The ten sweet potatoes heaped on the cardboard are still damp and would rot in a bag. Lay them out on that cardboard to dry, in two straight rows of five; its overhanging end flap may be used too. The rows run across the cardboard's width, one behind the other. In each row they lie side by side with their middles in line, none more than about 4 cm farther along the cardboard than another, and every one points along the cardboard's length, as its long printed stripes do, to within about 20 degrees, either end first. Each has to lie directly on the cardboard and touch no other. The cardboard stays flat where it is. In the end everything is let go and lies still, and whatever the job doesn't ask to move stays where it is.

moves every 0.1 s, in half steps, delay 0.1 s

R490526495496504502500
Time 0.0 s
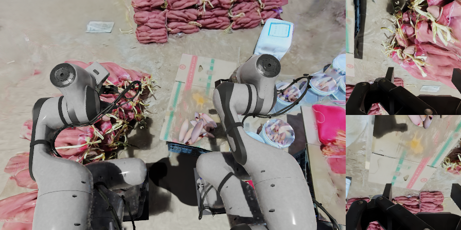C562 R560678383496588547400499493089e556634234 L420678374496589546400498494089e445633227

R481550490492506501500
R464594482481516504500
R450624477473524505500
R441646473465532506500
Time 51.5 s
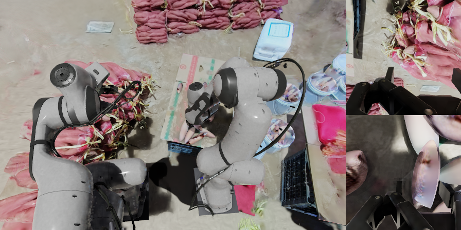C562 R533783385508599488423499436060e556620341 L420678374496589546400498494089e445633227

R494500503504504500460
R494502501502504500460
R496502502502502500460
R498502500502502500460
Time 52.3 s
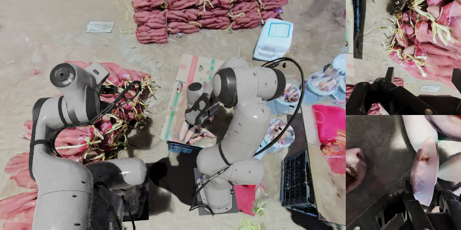C562 R532783386508599489422500437034e555619340 L420678374496589546400498494089e445633227

R500434502
R520388524504512502490
R550348540504520498490
R599356567508532497490
R632380585511540495490
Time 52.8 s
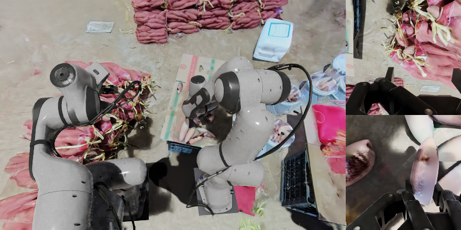C562 R533771393504600491417499445034e555615333 L420678374496589546400498494089e445633227

R646426598510550497490
R647464606508556503490
R643490614507562507490
R636504621507566509490
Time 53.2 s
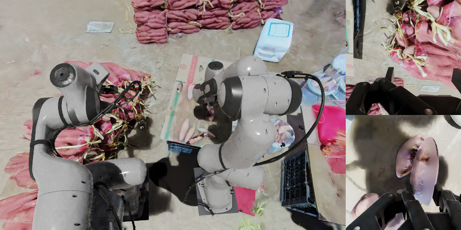C562 R552759407506600500407505464034e556611325 L420678374496589546400498494089e445633227

R631518629509564509490
R628526635509562509490
R617546629509554509490
R609566622509548509490
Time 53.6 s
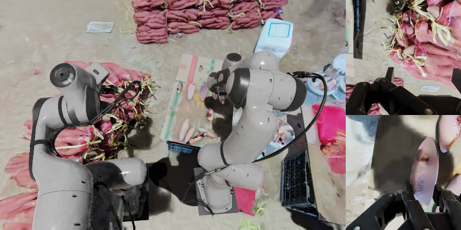C562 R577759427505600506400505500034e566618336 L420678374496589546400498494089e445633227

R576590595505534509490
R549606570503524506490
R519600544501512506490
R505584529500506504490
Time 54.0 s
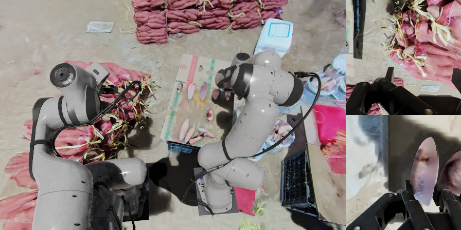C562 R590771439503600509402502517034e573628347 L420678374496589546400498494089e445633227

R498558520
R498538514
R501524512
R501520508
